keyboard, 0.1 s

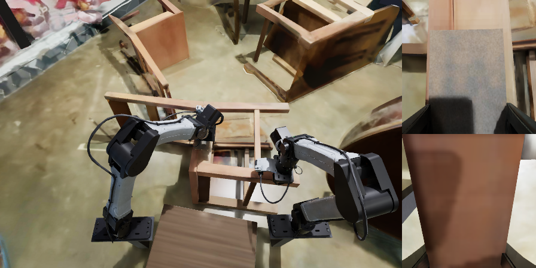R 283 854 357, 1 100 -2, 13 2 99, 43. L -6 831 559, 7 84 54, 99 -1 -13, 61. Camera 1202, -2 83 55, 100 2 0

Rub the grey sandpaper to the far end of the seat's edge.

R> x43 L> d1 f1 w13 i1 x42
